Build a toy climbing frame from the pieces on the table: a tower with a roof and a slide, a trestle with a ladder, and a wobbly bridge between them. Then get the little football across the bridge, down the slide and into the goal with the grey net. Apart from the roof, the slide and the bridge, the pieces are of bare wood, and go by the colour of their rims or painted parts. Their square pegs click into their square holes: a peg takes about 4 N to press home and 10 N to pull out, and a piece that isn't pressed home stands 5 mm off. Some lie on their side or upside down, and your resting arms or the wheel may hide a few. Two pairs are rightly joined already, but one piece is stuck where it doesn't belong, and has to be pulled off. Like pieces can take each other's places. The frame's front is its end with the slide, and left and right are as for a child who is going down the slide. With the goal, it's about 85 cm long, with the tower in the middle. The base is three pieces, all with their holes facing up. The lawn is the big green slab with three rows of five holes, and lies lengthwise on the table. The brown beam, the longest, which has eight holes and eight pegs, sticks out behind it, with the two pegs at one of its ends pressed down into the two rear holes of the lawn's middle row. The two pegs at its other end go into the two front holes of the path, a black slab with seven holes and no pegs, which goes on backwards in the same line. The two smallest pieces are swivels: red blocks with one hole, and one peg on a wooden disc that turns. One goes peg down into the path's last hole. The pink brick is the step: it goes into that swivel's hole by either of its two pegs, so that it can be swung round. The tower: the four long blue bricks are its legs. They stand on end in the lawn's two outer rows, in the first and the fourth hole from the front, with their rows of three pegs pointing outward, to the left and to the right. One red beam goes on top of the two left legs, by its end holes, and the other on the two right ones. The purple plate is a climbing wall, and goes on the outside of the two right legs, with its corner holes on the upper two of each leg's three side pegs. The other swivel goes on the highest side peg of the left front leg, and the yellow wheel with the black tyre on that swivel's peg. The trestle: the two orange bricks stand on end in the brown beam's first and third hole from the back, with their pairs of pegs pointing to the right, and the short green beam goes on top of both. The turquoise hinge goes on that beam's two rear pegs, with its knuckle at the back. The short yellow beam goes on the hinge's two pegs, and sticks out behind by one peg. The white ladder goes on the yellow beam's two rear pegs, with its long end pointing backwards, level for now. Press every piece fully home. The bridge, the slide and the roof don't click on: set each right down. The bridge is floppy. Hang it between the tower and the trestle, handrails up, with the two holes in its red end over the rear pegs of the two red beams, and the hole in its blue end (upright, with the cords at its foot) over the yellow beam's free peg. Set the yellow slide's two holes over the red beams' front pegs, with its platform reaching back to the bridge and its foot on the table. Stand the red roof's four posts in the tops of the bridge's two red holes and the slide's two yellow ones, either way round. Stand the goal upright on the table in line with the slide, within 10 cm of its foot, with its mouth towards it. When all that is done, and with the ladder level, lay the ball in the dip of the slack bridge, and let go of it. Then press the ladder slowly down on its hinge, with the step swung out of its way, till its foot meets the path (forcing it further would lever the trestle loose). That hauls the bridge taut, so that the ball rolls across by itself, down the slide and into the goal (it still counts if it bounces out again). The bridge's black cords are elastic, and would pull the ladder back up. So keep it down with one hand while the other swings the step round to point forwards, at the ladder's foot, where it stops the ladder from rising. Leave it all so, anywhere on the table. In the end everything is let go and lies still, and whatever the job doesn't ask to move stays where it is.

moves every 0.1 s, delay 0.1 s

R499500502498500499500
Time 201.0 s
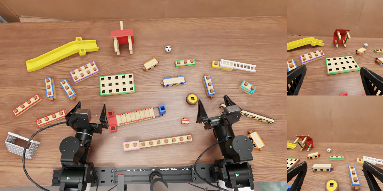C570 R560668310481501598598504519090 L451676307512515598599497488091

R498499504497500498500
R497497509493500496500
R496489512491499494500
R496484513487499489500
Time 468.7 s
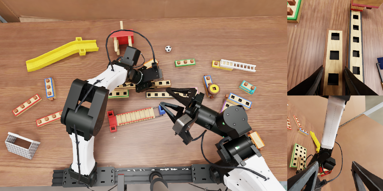C570 R514639301412497547525413543053 L508706337569573503506499400031

L470472479514506496490
L483486486509505497490
L490493493505504498490
L495493500504502498490
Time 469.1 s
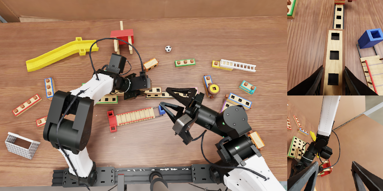C570 R514639301412497547525413543053 L501705330570572503502503400032

L496493503503501498490
L497493503
L497493504503500498490
L497493504503500499490
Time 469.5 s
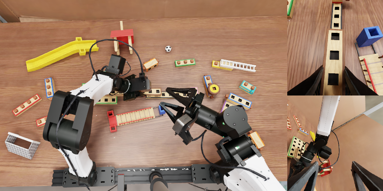C570 R514639301412497547525413543053 L501705329570571503501503400032

L497493504
L496493504
L496493504
L497493504
L499493503
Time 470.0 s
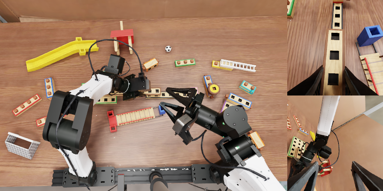C570 R514639301412497547525413543053 L500705330570571504501504400032

L500493502
L500493502
L500493502
L500494501
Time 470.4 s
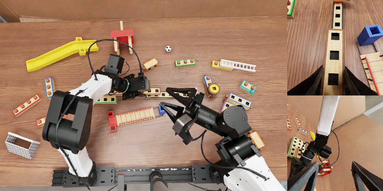C570 R514639301412497547525413543053 L500705330570571504501505400032

L501494502
L501495502
L501497501
L501498501
L500498501
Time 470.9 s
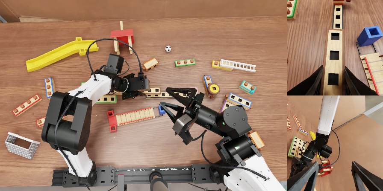C570 R514639301412497547525413543053 L500704330571571505501505400032

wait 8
L501501500
L500502500499500500490
L500506499
L500509499497500500490
L500512498496500501490
L500515498495500501490
L499517497495500501490
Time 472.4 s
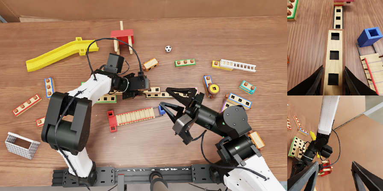C570 R514639301412497547525413543053 L500703331571570505501506400032

L499519496494500501490
L499519495495500501490
L499517496495500501490
L499516496495500501490
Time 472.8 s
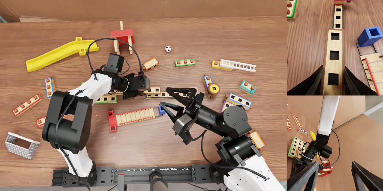C570 R514639301412497547525413543053 L500704331571571504501505400032

L499516496495500501490
L499515496496500501490
L499515496496500501490
L499512497497500501490
L499508498
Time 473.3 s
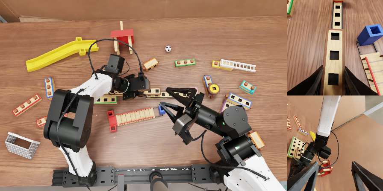C570 R514639301412497547525413543053 L500707330570571502501502400032

L499504499
L500502499
hold
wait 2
L500502499
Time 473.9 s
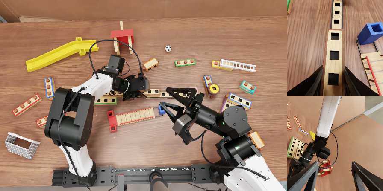C570 R514639301412497547525413543053 L500708330570571502501501400032

L499502498
L499502498
L499502498
L499502498
L499502498
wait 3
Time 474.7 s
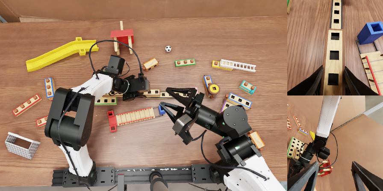C570 R514639301412497547525413543053 L500708329570571501501501400032

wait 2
L500501500
L500503500499500500490
L500505499
L500506499498500500490
L500505499498500500490
L500504499
L500502499
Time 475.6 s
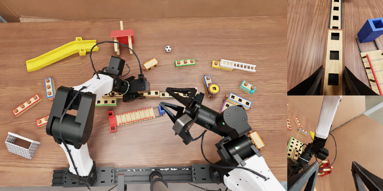C570 R514639301412497547525413543053 L500710329570572500501499400032

hold
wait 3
L496508501500499503490
L492515502500498507490
L484526497498497513490
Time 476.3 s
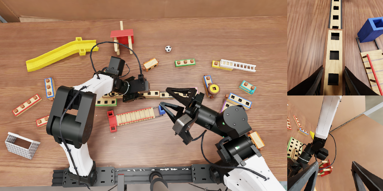C570 R514639301412497547525413543053 L500711329570571500501499400032

L476537492496496519490
L468547486494495524490
L460557481492494530490
L451566475491494536490
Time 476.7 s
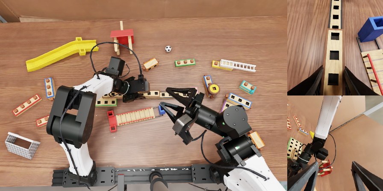C570 R514639301412497547525413543053 L500711329570572500501499400032

L444572472490494541490
L439575468489494544490
L432581464488494548490
L433580464488494548490
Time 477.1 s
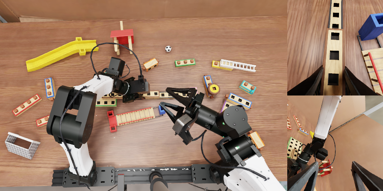C570 R514639301412497547525413543053 L499712329569573501501500400032

L433580464488494547490
L433577465488494546490
L433576465488494545490
L453556478492495532490
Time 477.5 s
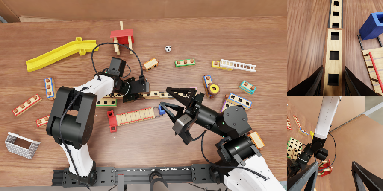C570 R514639301412497547525413543053 L499712329567574502501501400032

L473536490496496519490
L487521497498497510490
L500504503501499501490
L503500499499500498490
L506495498498501496490
L505496498498501496490
L505496498498501496490
L505496498498501496490
L505496498498501496490
L505496498499501496490
L505496498499501496490
L505496498498501497490
L505496498499501497490
L504496499499501497490
L504496499499501497490
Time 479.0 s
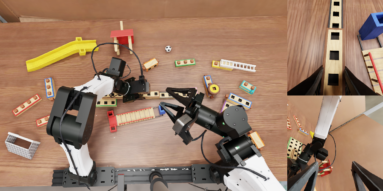C570 R514639301412497547525413543053 L499712329568574501501500400032

L504496499
L504497499
L503497500
L502498501
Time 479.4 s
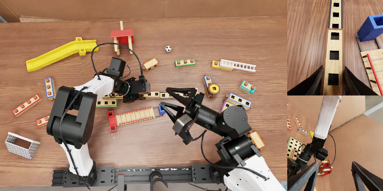C570 R514639301412497547525413543053 L500712328569572500501500400032

L501498501
L500499502
L500499502
L500499502
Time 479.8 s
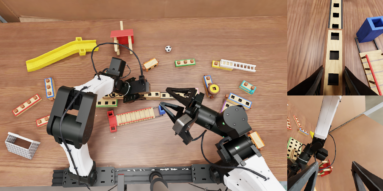C570 R514639301412497547525413543053 L500711328570571499501499400032

L500499502
L499500502
L499500502
L499500502
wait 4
L499501501
L499502501
L499503501
L499503502
L499503502
L499503501
L499503501
L499503501
L499503500
L499502500
L499502500500500501523
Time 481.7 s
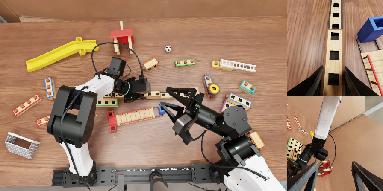C570 R514639301412497547525413543053 L500712329570572500501499400031

L499501499500500501523
L499501500501500501520
L499502500
L498502499
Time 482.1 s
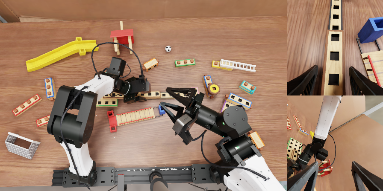C570 R514639301412497547525413543053 L501711329570571500501500400054

L498502498
L498500499
L498497500501499501500
L494489501
L489481501
L476470502500495502500
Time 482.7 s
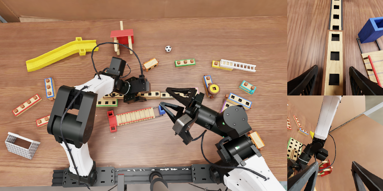C570 R514639301412497547525413543053 L500711327569572498501497400054

L464459509501490503500
L446457515500479507500
L433462516497471510500
L421471514492461513500
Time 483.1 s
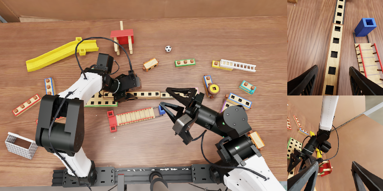C570 R514639301412497547525413543053 L484700329565575507518494402054

L415480511488455514500
L412486506486451513505
L409489503485449513505
L408492499486448512500
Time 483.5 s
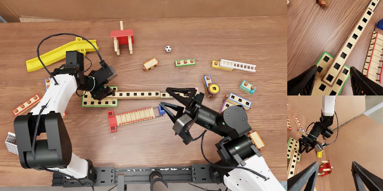C570 R514639301412497547525413543053 L460695331551584522557486419057

L408492498487448512500
L407493495488447511500
L406493493489446511500
L408496489490447511500
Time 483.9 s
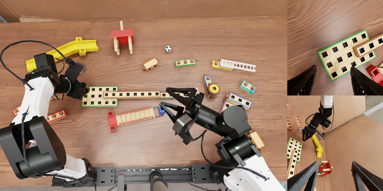C570 R514639301412497547525413543053 L428695330524592530594485469058

L410500486490449511500
L423508485491457510500
L433514485491464509500
L454519490494476508500
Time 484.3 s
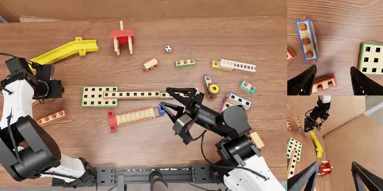C570 R514639301412497547525413543053 L403697326503596528599493514058

L467520495496484507500
L482517497497491504500
L491518494496494502500
L494514492496496501500
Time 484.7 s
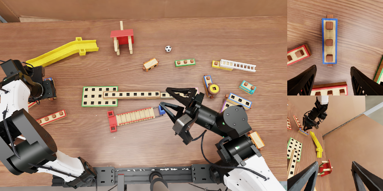C570 R514639301412497547525413543053 L396700327495596528597498524058

L496511491496496501500
L497510490496497501500
L497509490496497501500
L497509490496497501500
L497509491496497501500
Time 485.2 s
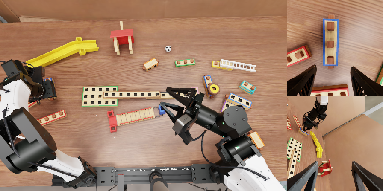C570 R514639301412497547525413543053 L396702327495596528597498525058

L497507492497497501500
L497504495498498500500
L498502497
hold
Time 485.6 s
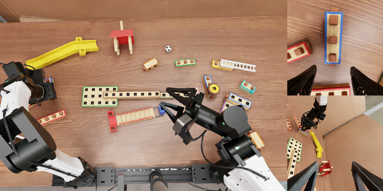C570 R514639301412497547525413543053 L396703325494597525596499527058

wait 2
L501502501
L501504502
L501510502
L501515503499500500500
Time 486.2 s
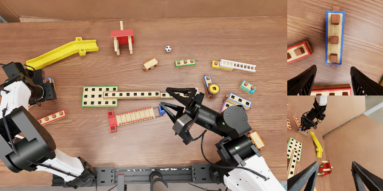C570 R514639301412497547525413543053 L395704326493597525596499527058

L502520503
L502522503
L502519502
L503516502
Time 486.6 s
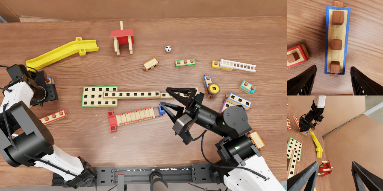C570 R514639301412497547525413543053 L394711326493597524596500528058

L503510503
L503507502
L503504502
L503502502
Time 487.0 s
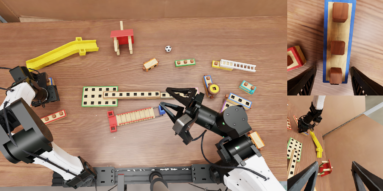C570 R514639301412497547525413543053 L394714326493597524596500529058

L503501501
L503501502
L503501502
L503501502
L503500501500501501460
L503500501500501500460
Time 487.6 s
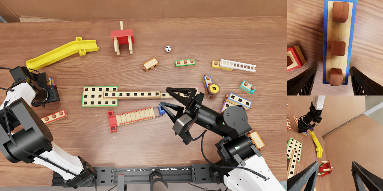C570 R514639301412497547525413543053 L394714326493597524596500529048

L502500501500501500464
L502499502500501500470
L502499501500501500470
L502499501500501500470
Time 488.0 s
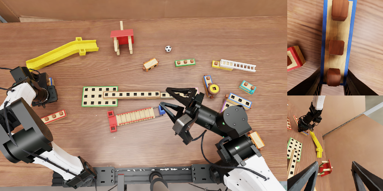C570 R514639301412497547525413543053 L394715326493597524596500529032

L502499501
L502499501
L501499501
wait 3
R496497505493499501500 L500497501
R492494510487498502500 L500495502501500501490
R484487521473498505500 L500485501
R478481530461498508500 L499476500
R474482536451500511507 L506459504505503501490
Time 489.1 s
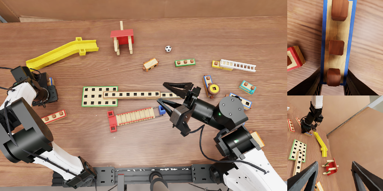C570 R510638308412508546526427563053 L395714325494597522596500528032

R471485538445502513507 L511443510509506502490
R470489538443505514506 L524430524520513503490
R469491538442506514500 L536424534528520504490
R468498538441508513500 L553428536532528503490
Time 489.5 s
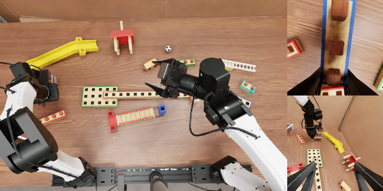C570 R502638322413526542534470589061 L401702327494596529598500521032

R467502539442510512500 L565438531532533502490
R468507535449510510500 L573446526532536502490
R469511531456508508500 L576448523533538502490
R470510520470505506500 L579448518534539503490
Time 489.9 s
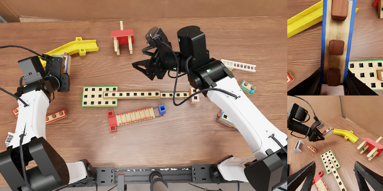C570 R493642336416542533546526585062 L421683339504579561599504488032

R471508514481503505500 L581449514534540503490
R476504504490500504500 L583453508535541503490
R481501502495500503500 L583457504535541503490
R487497501 L576466498531537502490
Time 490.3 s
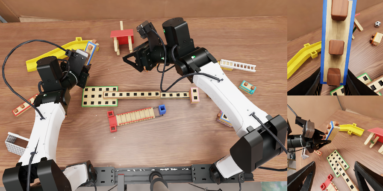C570 R486647341416546527549546574062 L450667347534548581584524451032

R490495501 L569472494527534501490
R493495502 L549482492519525500490
R493495502 L533491492512518500490
R494496501 L517498494505510500490
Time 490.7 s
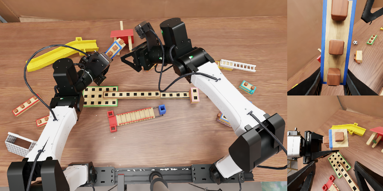C570 R485647341415546527549547574062 L468660347555529578568538438032

R494496501 L508498496503506500490
R495497501 L503496497502504500490
R497498501 L501496498502503500490
L501496498502503500490
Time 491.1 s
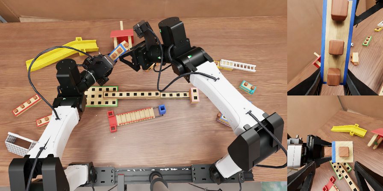C570 R484646341415545527548547574062 L471661347559527576565539435032

L500496498502502500490
L500497499
L499497500
L498498500
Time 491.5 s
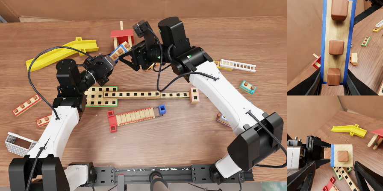C570 R483646341415545527548547574062 L471660346561527575564540434032

L498498500
hold
hold
R499502501
R497503502
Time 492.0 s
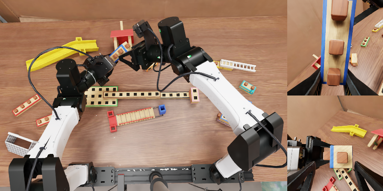C570 R483646341415545527548546575062 L472660346561526574563540434032

R493507503
R490509504
R487510505
R486510505
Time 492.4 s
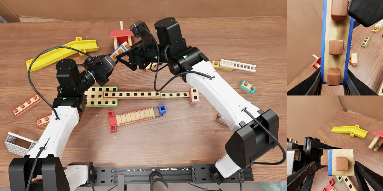C570 R481648342414544527547546575062 L472660346561526574563540434032

R487509505
R489508504
R493505503
R495503503
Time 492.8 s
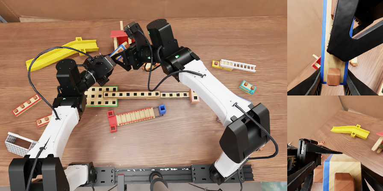C570 R476651344415545526547546575062 L472660346561526574563540434032

R498501502
hold
hold
hold
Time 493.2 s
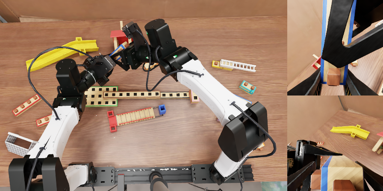C570 R475652344415545527548546575062 L471660346561526575563540434032

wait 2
R500501500500500500460
R500501500500499499460
R501501500500500499460
R501501501500500499460
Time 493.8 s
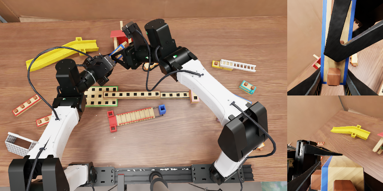C570 R475651344414544526547546575043 L471660346561526575563541434032

R501501500500500499460
hold
hold
hold
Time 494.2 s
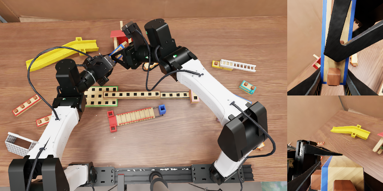C570 R475651344415545526547547575043 L471660346561526575563540434032

hold
L500500500500500500523
L500501500500500500523
L500501500500500500519
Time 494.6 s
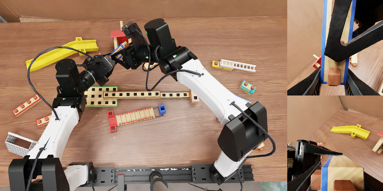C570 R475652344415545526548546574043 L471660346561526575563540434044

hold
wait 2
L497501498
L494500496
L487498489499499500500
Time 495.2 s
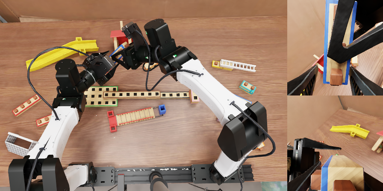C570 R475652344415546527548546574043 L471659346561525575564541435053

L483496481
L469494475497493500500
L457492474495486500500
L439497478492474500500
